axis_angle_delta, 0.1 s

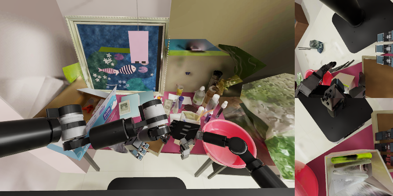R 360 -182 68, -32 -25 -91, -90 -23 37, 114, tips -111 -40 144, -160 -172 130, -135 -194 131, -109 -213 123. L 346 -51 165, -29 -81 -51, -27 58 -77, 114, tips -111 42 144, -160 174 129, -135 195 129, -109 215 122. Base. Camera 43 0 842, 68 -1 -74, -1 -100 0

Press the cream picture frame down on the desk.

right position: 0.3 0.3 0.0; thumb: 0.0 0.0 0.0; index: 0.0 0.0 -0.1; middle: 0.0 0.0 0.0; ring: 0.0 0.0 0.0
left position: 0.0 0.0 0.0; rotation: -0.26 0.10 0.96 0.1; thumb: 0.0 0.0 0.0; index: 0.0 0.0 0.0; middle: 0.0 0.0 0.0; ring: -0.1 0.1 0.0
base: 0.0 0.0 0.0
